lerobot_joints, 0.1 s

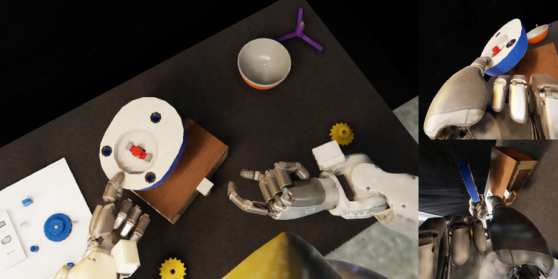R joints -16 -52 76 120 133 -45 -20, 335 -102 196, 86 47 -21, 21 -69 -69, 39, tips -46 -70 196, -43 -120 200, -22 -78 99, -2 -81 93, 16 -87 81. L joints 52 -61 12 115 40 -27 3, 446 83 183, 62 -76 19, 4 -20 -98, 30, tips -44 77 191, -43 120 197, -20 79 100, 0 81 94, 18 85 83. Camera 222 31 955, 26 -15 -95, -50 -86 0
{"right_j1.pos": -16.1, "right_j2.pos": -52.5, "right_j3.pos": 76.0, "right_j4.pos": 120.3, "right_j5.pos": 132.8, "right_j6.pos": -45.1, "right_j7.pos": -19.7, "right_grip.pos": 41, "right_thumb_x.pos": -45.7, "right_thumb_y.pos": -69.7, "right_thumb_z.pos": 196.5, "right_index_x.pos": -43.3, "right_index_y.pos": -120.2, "right_index_z.pos": 200.1, "right_middle_x.pos": -21.8, "right_middle_y.pos": -77.8, "right_middle_z.pos": 99.3, "right_ring_x.pos": -1.6, "right_ring_y.pos": -80.8, "right_ring_z.pos": 93.0, "right_little_x.pos": 16.3, "right_little_y.pos": -87.2, "right_little_z.pos": 81.1, "left_j1.pos": 52.4, "left_j2.pos": -61.2, "left_j3.pos": 11.7, "left_j4.pos": 114.8, "left_j5.pos": 39.8, "left_j6.pos": -27.0, "left_j7.pos": 2.6, "left_grip.pos": 31, "left_thumb_x.pos": -43.7, "left_thumb_y.pos": 76.5, "left_thumb_z.pos": 190.5, "left_index_x.pos": -42.9, "left_index_y.pos": 120.2, "left_index_z.pos": 196.8, "left_middle_x.pos": -19.6, "left_middle_y.pos": 78.6, "left_middle_z.pos": 100.1, "left_ring_x.pos": -0.1, "left_ring_y.pos": 80.8, "left_ring_z.pos": 93.8, "left_little_x.pos": 18.2, "left_little_y.pos": 85.1, "left_little_z.pos": 82.8}

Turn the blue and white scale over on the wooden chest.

{"right_j1.pos": -15.0, "right_j2.pos": -52.3, "right_j3.pos": 74.8, "right_j4.pos": 118.4, "right_j5.pos": 131.3, "right_j6.pos": -46.7, "right_j7.pos": -19.5, "right_grip.pos": 42, "right_thumb_x.pos": -45.7, "right_thumb_y.pos": -69.7, "right_thumb_z.pos": 196.5, "right_index_x.pos": -43.4, "right_index_y.pos": -120.2, "right_index_z.pos": 200.1, "right_middle_x.pos": -21.7, "right_middle_y.pos": -77.8, "right_middle_z.pos": 99.3, "right_ring_x.pos": -1.6, "right_ring_y.pos": -80.8, "right_ring_z.pos": 93.0, "right_little_x.pos": 16.3, "right_little_y.pos": -87.3, "right_little_z.pos": 81.0, "left_j1.pos": 52.5, "left_j2.pos": -61.4, "left_j3.pos": 11.1, "left_j4.pos": 114.7, "left_j5.pos": 38.7, "left_j6.pos": -27.6, "left_j7.pos": 2.1, "left_grip.pos": 0, "left_thumb_x.pos": -43.7, "left_thumb_y.pos": 76.5, "left_thumb_z.pos": 190.5, "left_index_x.pos": -42.8, "left_index_y.pos": 120.1, "left_index_z.pos": 196.8, "left_middle_x.pos": -19.6, "left_middle_y.pos": 78.6, "left_middle_z.pos": 100.1, "left_ring_x.pos": -0.1, "left_ring_y.pos": 80.8, "left_ring_z.pos": 93.8, "left_little_x.pos": 18.2, "left_little_y.pos": 85.1, "left_little_z.pos": 82.8}
